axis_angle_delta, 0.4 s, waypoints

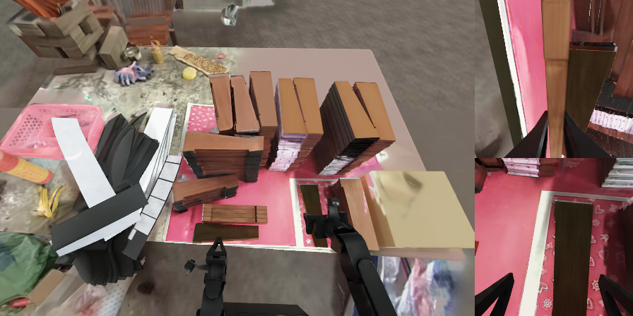R 730 -146 97, 59 12 -80, 12 -99 -6, 91. L 634 212 34, 89 1 -45, 45 0 89, 16. Base. Camera 611 138 806, 43 2 -90, 3 -100 -1

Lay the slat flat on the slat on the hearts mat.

right position: -1.8 2.5 4.1; rotation: 0.55 -0.14 0.82 17.6; gripper: 9.2
left position: -1.5 -0.7 4.8; rotation: 0.05 0.90 -0.44 1.4; gripper: 0.0
base: 0.0 0.0 0.0
